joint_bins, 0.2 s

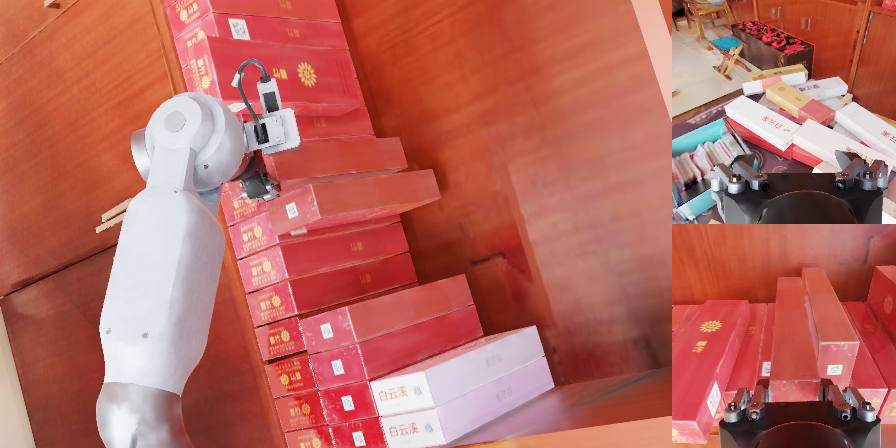R joints -41 41 25 79 79 -20 68, 522 -736 408, 31 -80 -51, -93 -36 0, 47. L joints 120 -71 -71 -137 -27 30 29, 299 323 378, 78 -23 -58, -27 -96 1, 90. Camera 18 -19 1227, 36 -66 -65, -2 -71 71

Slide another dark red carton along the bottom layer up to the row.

116 123 136 134 132 129 127 4 128 128 128 128 128 128 128 255
